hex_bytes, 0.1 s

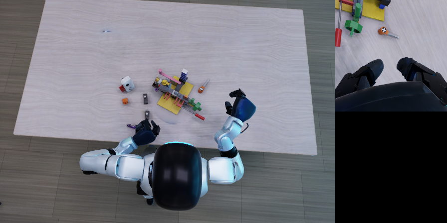R 262 808 242, -24 80 56, 41 -44 80, 21, tips -16 75 127, -15 103 125, -51 51 54. L -91 927 164, 0 51 86, 100 -5 4, 31, tips 3 62 127, 4 101 132, 43 43 56. Camera 996, 0 97 23, 100 0 0

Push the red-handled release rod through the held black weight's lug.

800800800800800800B808008008008008008008008008007B17EF8177EF841815969800800800800800800800800800
